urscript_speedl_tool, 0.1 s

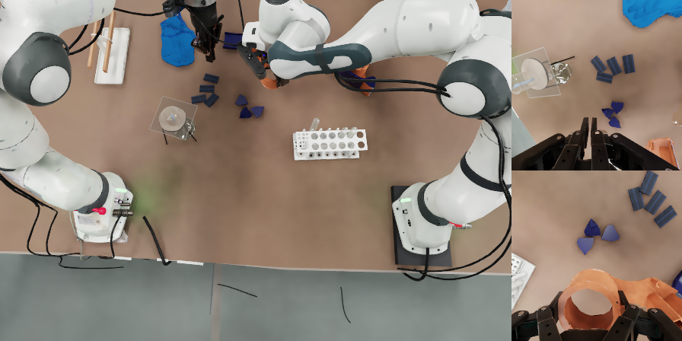R 49 1003 576, 0 100 -1, -56 1 83, 77. L -143 924 596, 3 93 -38, 46 32 83, 7. Camera 1154, -1 97 25, 100 1 0

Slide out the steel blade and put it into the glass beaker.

speedl(in_tool([0.000, 0.000, 0.000, 0.00, 0.00, 0.00]), a=5) # right
rq_move(143) # right
speedl(in_tool([-0.040, 0.094, -0.066, -0.58, -0.26, -0.34]), a=5) # left
rq_move(235) # left
